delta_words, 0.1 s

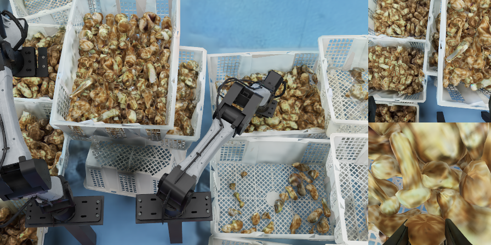R 292 1528 809, 17 95 25, 92 -6 -39, 30. L -385 925 613, -3 87 49, 100 1 5, 98. Camera 1627, 0 90 44, 100 0 0

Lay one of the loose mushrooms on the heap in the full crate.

R left 1 down 3 near 1 tipaway 0 close 3 L right 0
